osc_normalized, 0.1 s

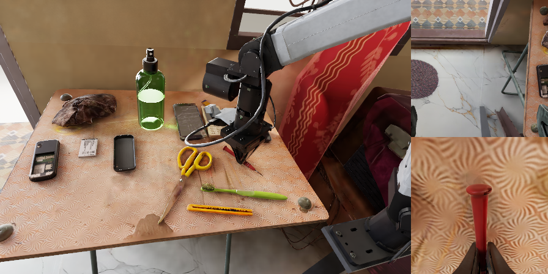R 226 -189 18, -9 -7 -99, 48 -88 2, 9. L 272 446 309, 46 0 -89, 2 -100 1, 98. Camera -84 33 402, 68 -27 -68, -24 -96 14

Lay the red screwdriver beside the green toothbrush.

[-0.004, -0.001, -0.001, 0.000, 0.000, 0.000, 1.00, 0.000, 0.000, 0.000, 0.000, 0.000, 0.000, -1.00]
